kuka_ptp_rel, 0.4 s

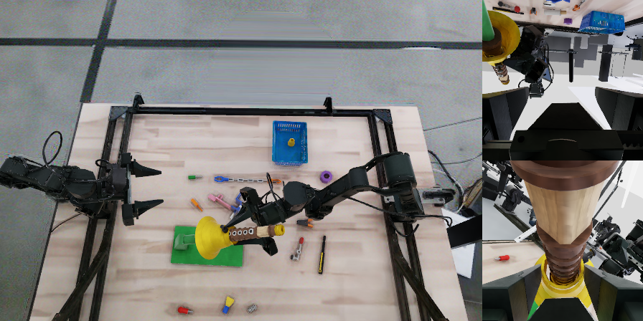R joints 4 120 48 73 -25 147, -103 46 166, -47 88 4, 75 37 55, 47. L joints -18 0 13 -26 -27 -10, 13 249 196, 17 -96 -20, 98 19 -7, 79. Camera -296 25 1045, 42 0 -91, 1 -100 0

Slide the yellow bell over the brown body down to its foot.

R: PTP_REL {A1 -0.17, A2 2.26, A3 2.11, A4 0.17, A5 -0.19, A6 0.01}
R: GRIP(3.5)
